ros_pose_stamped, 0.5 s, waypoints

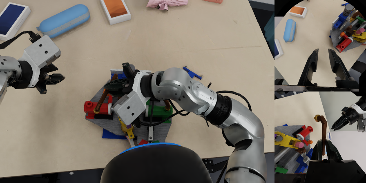R 304 61 211, 30 82 -49, 38 37 85, 10. L 364 186 210, 44 -42 -80, -81 -57 -14, 27. Camera 37 23 696, 46 -5 -89, -11 -99 0
right_pose: {position: {x: 0.3042, y: 0.0612, z: 0.2108}, orientation: {x: 0.249, y: 0.826, z: 0.504, w: 0.028}}
right_gripper: {position: 0.0097}
left_pose: {position: {x: 0.3639, y: 0.1860, z: 0.2096}, orientation: {x: 0.830, y: -0.457, z: 0.309, w: 0.083}}
left_gripper: {position: 0.0272}

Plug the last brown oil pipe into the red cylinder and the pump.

right_pose: {position: {x: 0.3416, y: 0.0800, z: 0.1813}, orientation: {x: 0.326, y: 0.854, z: 0.389, w: 0.118}}
right_gripper: {position: 0.0000}
left_pose: {position: {x: 0.3643, y: 0.1860, z: 0.2099}, orientation: {x: 0.830, y: -0.457, z: 0.309, w: 0.084}}
left_gripper: {position: 0.0277}
